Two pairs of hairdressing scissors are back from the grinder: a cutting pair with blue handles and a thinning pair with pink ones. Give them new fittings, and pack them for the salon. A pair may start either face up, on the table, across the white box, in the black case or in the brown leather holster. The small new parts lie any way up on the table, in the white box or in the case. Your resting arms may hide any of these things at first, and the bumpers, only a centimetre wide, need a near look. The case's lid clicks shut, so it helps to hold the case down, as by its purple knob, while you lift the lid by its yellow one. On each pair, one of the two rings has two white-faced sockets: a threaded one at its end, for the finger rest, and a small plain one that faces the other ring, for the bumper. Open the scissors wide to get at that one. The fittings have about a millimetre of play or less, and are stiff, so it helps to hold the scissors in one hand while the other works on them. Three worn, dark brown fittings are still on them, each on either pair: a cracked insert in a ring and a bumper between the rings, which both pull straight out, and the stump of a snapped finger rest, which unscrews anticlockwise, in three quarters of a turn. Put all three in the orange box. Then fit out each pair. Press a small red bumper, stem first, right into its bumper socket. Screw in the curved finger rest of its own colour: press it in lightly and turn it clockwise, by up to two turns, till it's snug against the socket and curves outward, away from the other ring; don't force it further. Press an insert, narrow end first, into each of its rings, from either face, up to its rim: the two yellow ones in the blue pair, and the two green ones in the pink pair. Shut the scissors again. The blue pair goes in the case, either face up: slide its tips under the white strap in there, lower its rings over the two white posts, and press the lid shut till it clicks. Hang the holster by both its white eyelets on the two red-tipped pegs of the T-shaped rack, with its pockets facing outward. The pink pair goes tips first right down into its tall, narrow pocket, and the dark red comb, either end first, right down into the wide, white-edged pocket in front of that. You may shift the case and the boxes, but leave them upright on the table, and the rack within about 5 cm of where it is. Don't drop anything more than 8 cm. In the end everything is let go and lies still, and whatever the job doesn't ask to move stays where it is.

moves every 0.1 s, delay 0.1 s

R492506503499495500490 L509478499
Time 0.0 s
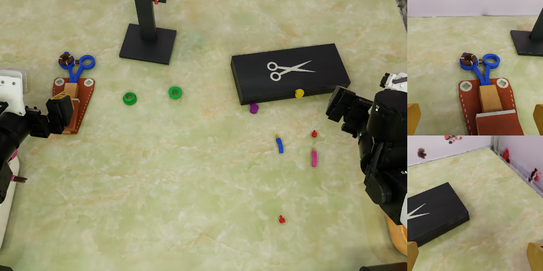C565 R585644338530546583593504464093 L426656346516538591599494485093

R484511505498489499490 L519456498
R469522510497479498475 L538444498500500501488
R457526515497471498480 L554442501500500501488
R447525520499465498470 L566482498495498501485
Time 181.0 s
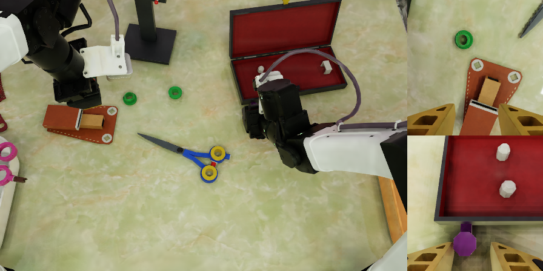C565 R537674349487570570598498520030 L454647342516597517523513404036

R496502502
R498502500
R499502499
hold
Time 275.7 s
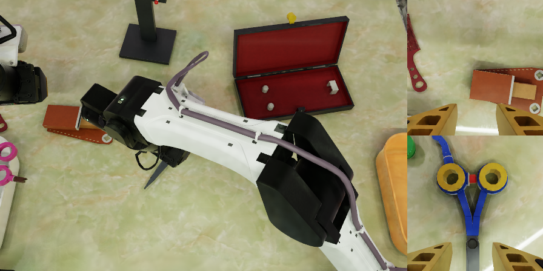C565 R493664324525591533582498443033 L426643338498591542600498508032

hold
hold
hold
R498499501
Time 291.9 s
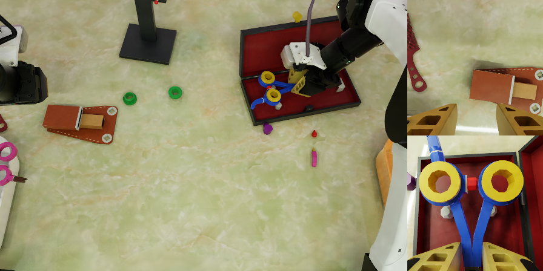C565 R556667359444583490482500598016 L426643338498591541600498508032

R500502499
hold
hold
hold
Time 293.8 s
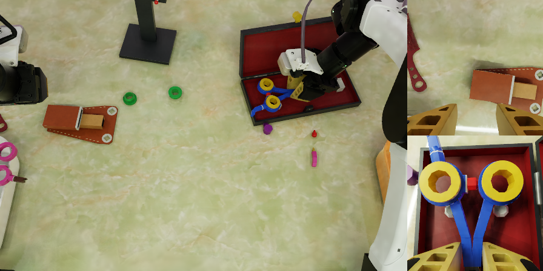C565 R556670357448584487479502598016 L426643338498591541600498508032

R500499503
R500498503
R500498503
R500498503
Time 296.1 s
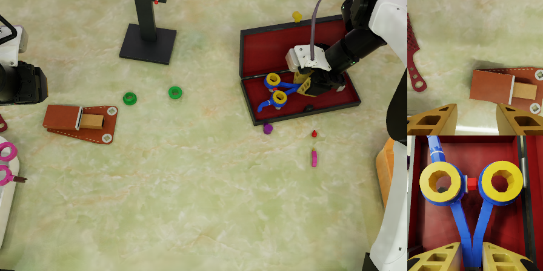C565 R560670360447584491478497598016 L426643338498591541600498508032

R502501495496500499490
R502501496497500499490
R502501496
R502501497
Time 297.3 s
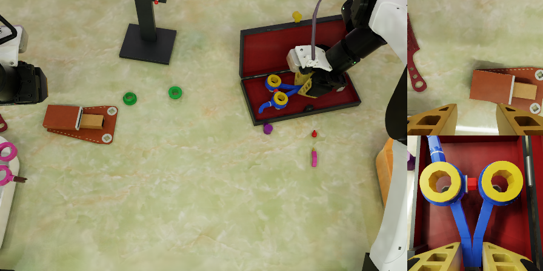C565 R561670359447584488478500598016 L426643338498591541600498508032

R504501500499500498490
R504501500
R503501500
R502500501
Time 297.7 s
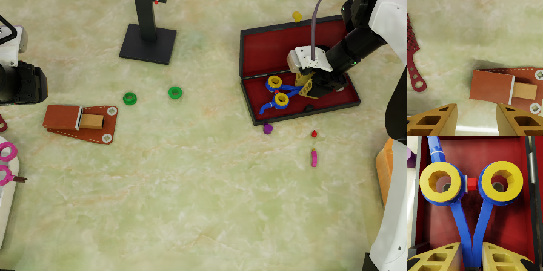C565 R561670359449585488478501598016 L426643338498591541600498508032

R502500501
R502500502
R501500502
hold
hold
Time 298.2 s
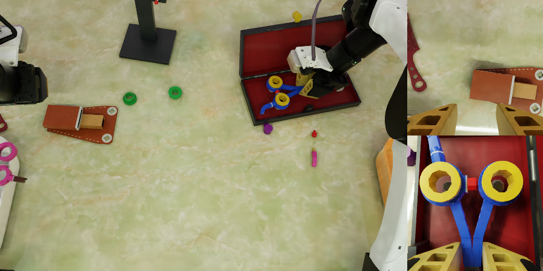C565 R562670359449585488478501598016 L426643338498591541600498508032

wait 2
R500501500500500499490
R500503501501500497490
R500506501501500495490
R499508501502500493490
R499509501502500492490
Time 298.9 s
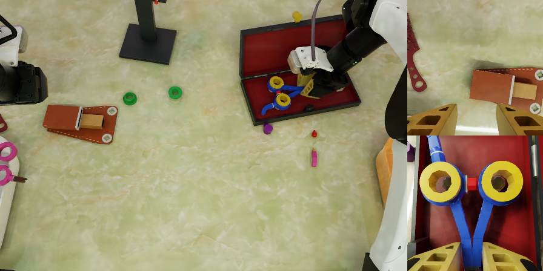C565 R563671359451586487478502598016 L426643338498591541600498508032

R498511502503500492490
R498509502503500492490
R500506503504500493490
R502503503504500495490
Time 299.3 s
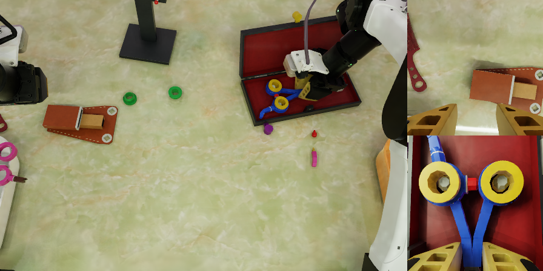C565 R562673359455588487478503597016 L426643338498591541600498508032

R502502503504500496490
R502501503504500496490
R502501503504500496490
R501501503503500497490
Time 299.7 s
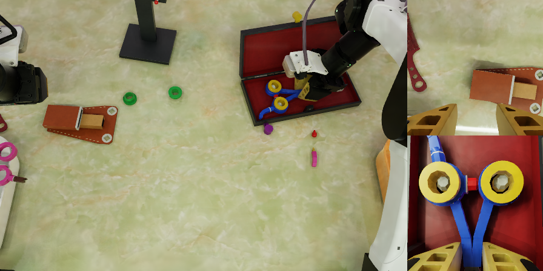C565 R562673359455589488478502597016 L426643338498591541600498508032

R501501503502500497490
R501501503502500498490
R501501503
R501501502
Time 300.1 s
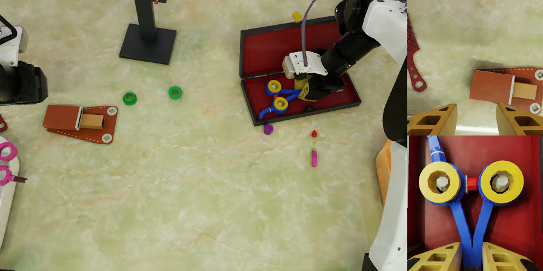C565 R562673359456589489478501597016 L426643338498591541600498508032

R501501502
R501501502
R501501502
R501501502
R501501502500501499514
R501501502500501499512
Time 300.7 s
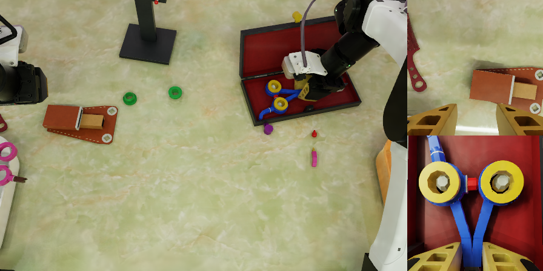C565 R562673359457590489477501597017 L426643338498591541600498508032

R501500502500501500510
hold
hold
hold
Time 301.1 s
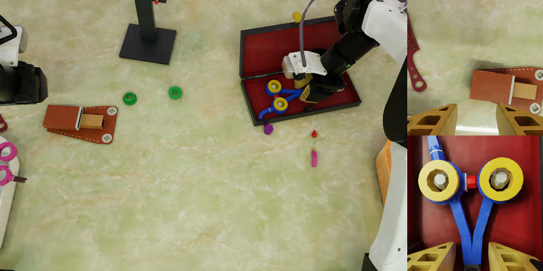C565 R562673359458590489479502598027 L426643338498591541600498508032

R499470501
R499441501
R485446490502500489500
R471465470501501478500
R459486453499501469489
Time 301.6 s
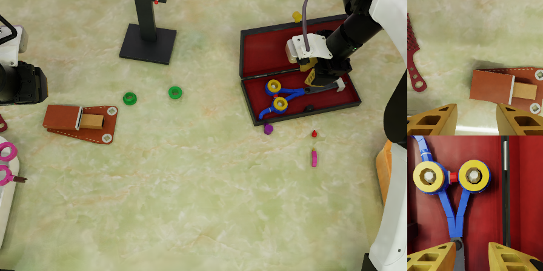C565 R562664363466594496479496598027 L426643338498591541600498508032

R457493461504502464489
R477497482507504475494
R498501495506507485500
R512498502504508494500
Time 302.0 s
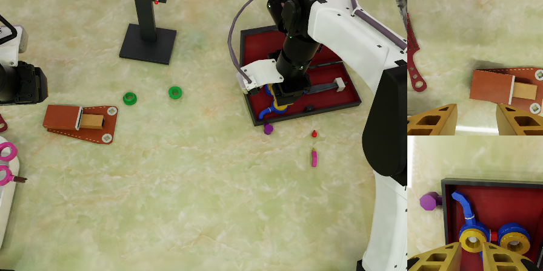C565 R546664350496600496473503596017 L426643338498591541600498508032

R513494503503506498500
R506492500501503500500
R502492497
R501492496
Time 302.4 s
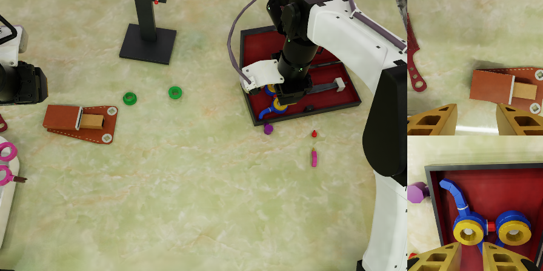C565 R549665352501600500479501598017 L426643338498591541600498508032

R501492495
R500492495
R500492495
R500494495
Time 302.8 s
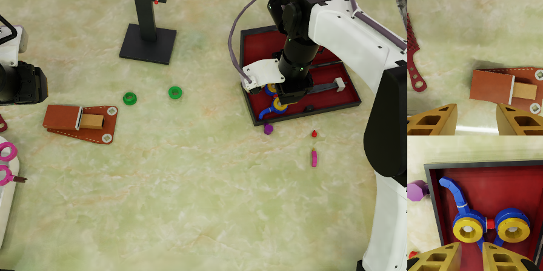C565 R549664352501600500479500598017 L426643338498591541600498508032

R500497495
R500500494
R499501494
R499501496
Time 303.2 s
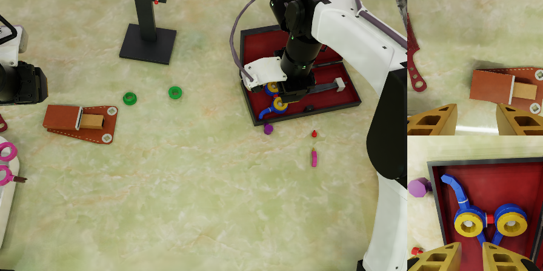C565 R550662351501600500479500598017 L426643338498591541600498508032

R498501497
R498501498
hold
hold
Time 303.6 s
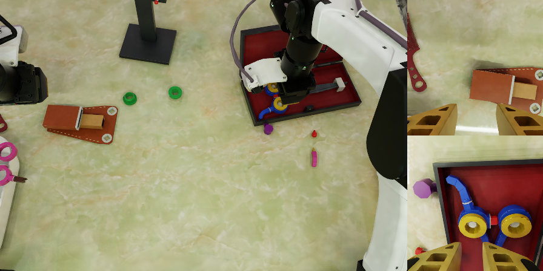C565 R550662351501600499479501598017 L426643338498591541600498508032

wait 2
R500508500
R500514500
R500517501
R499516506
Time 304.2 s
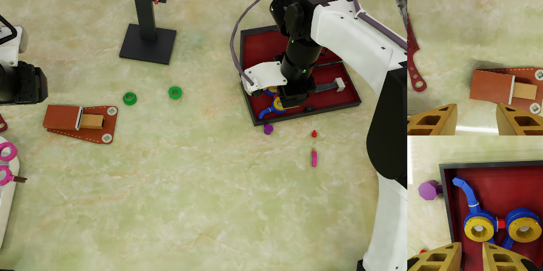C565 R550664348501600496479504598017 L426643338498591541600498508032

R497515510505500501500
R497513511505500501500
R497513511504500501500
R497511512505500501500
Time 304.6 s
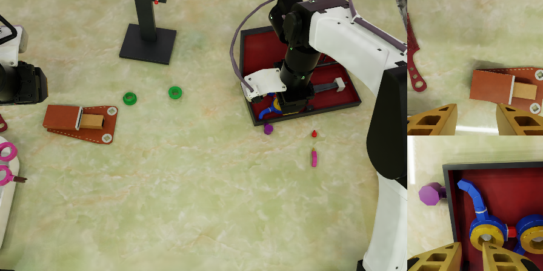C565 R550667347501600496479505598017 L426643338498591541600498508032

R497511512504500501500
R498513510504500501500
R498514510504500501500
R498514510503500501500
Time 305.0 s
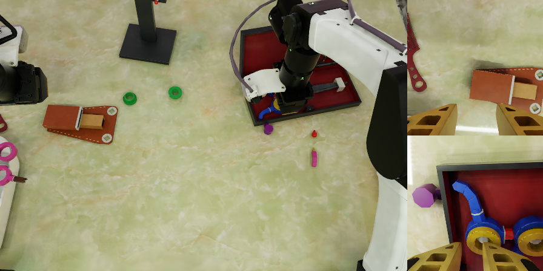C565 R550669348501600497479503598017 L426643338498591541600498508032

R497511510503500501500
R497509511503500501500
R498509511503500501500
R498509510503500501500
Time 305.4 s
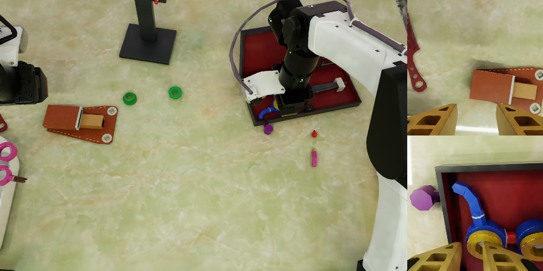C565 R550669348501600497479503598017 L426643338498591541600498508032

R498509510503500501500
R498509509
R499509506
R499508504
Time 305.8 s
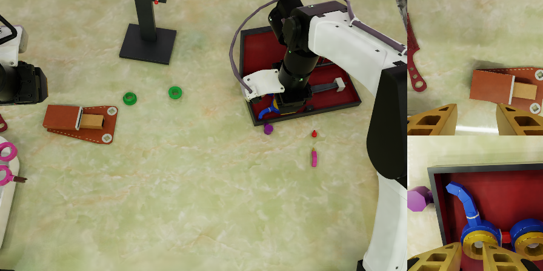C565 R550670349500600499479501598017 L426643338498591541600498508032

R500507504
R499506504
R500506504
R500506504
R500506504
R500506504
R500506504
R500506504
R500506504
R500506504
R500484504
R500462504
R499457505501503502500
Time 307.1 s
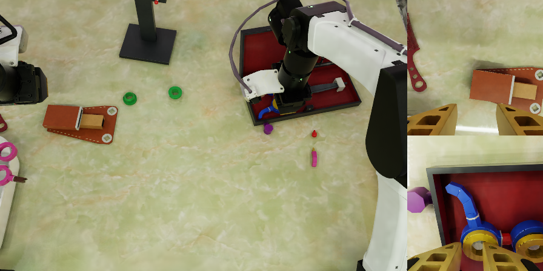C565 R550669350500600499479501598017 L426643338498591541600498508032

R501457501501506504500
R503464494498514511500
R503465493497522518500
R500466502500534529500
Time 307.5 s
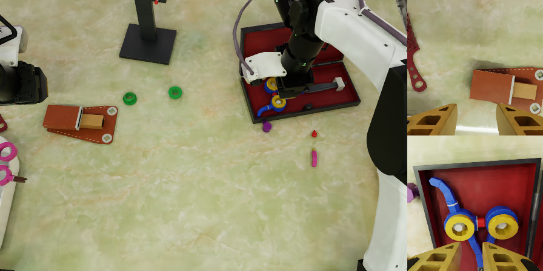C565 R549663355493600503487496599017 L426643338498591541600498508032

R496466510504543537500
R492472512507542537500
R487477516508537534500
R484488517509527527500
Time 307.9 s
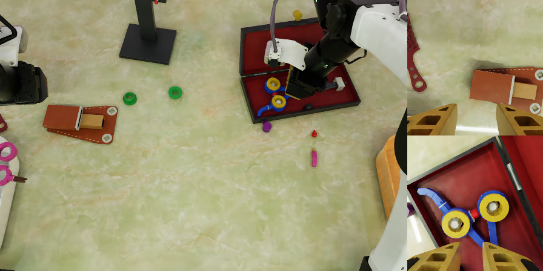C565 R553664356465593511533500595017 L426643338498591541600498508032

R484497517509519520500
R487491514509511513500
R490481513509506509500
R492475511508503506500
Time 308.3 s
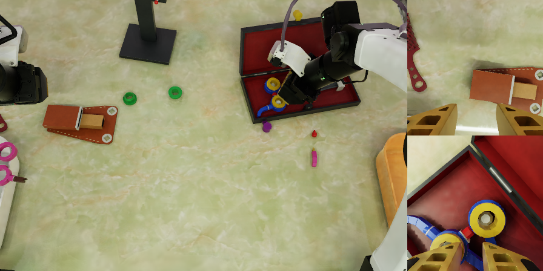C565 R550669358456588519546504589017 L426643338498591541600498508032

R494476506506502504500
R495478502504501503500
R496478500504501503500
R497479500504500502500
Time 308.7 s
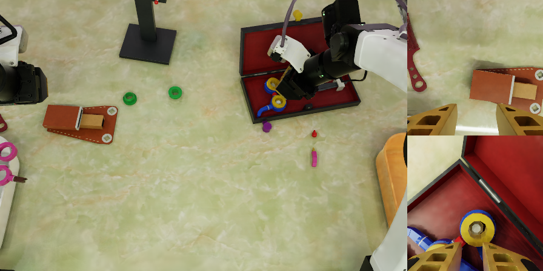C565 R549668360454586523548502588017 L426643338498591541600498508032

R497483500503500502500
R498491500
hold
R500502499
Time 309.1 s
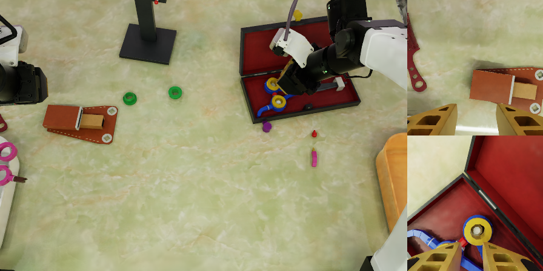C565 R549662361452584526548500588017 L426643338498591541600498508032

R500502499
R500502499
R500502499
R501502499
R501502499
R500502499
R500502499
R500502499
R500502503
R500502506
R500502506
R500504505
R500507501
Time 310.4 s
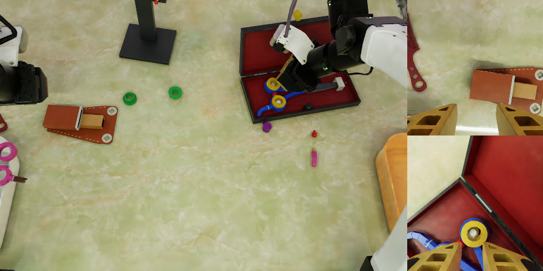C565 R549661362452583527548499588017 L426643338498591541600498508032

R500508500
R500507500
R500503500
hold
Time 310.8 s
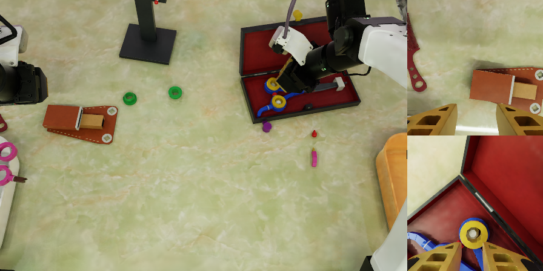C565 R549663362452584526548500588017 L426643338498591541600498508032

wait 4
R497506502
R494511503
R494514504
R492514505
R491511507
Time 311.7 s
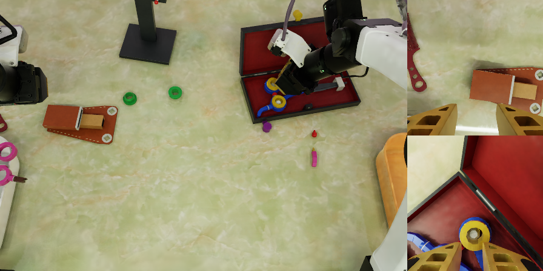C565 R548666362452585523548503588017 L426643338498591541600498508032

R492507508504500499500
R495507507504500499500
R497509507504500499500
R498509506503501499500
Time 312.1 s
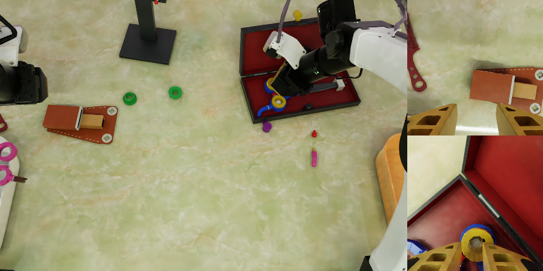C565 R547667362452585523547503588017 L426643338498591541600498508032

R499512504
R499513503
R499512502
R499512501
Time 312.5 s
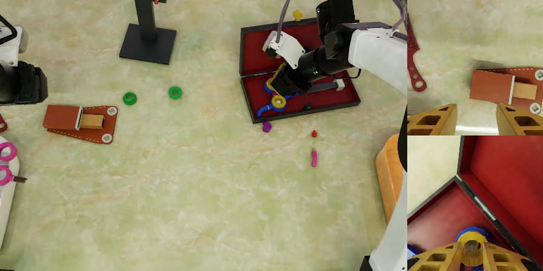C565 R546668364452584524548502588017 L426643338498591541600498508032

R499511500
R499511500
R499511499
R499511499
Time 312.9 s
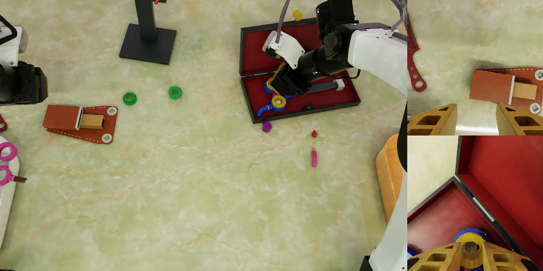C565 R546669364452584525548501588017 L426643338498591541600498508032

R499510498
R500508498
R500508497
R501508497
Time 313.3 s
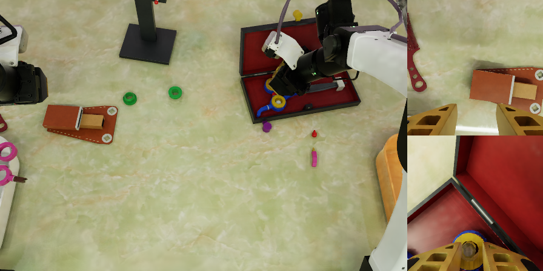C565 R546669364451583526548500588017 L426643338498591541600498508032

R501508497
R501508497
R501508496
R501508496
R501508496
R501508496
R501508496
R501480496 L513503499502500500500
R501453496 L525505498504501499500
R502447498499502498500 L548510495508502499500
R503444502501505499500 L564508495513502498500
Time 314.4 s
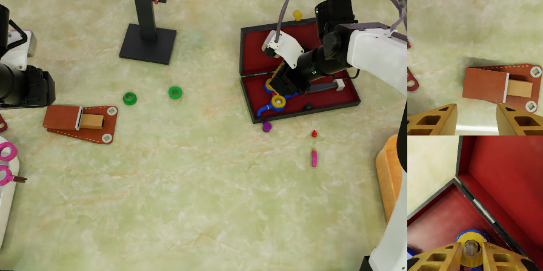C565 R546667364452584525548502588017 L431646337500591540600498506032

R507436502502510499507 L572504497517500497500
R509427503501513499507 L571501503520498496500
R512417507502518499509 L569500506521495495500
R514410510503522499505 L569501507521495495500
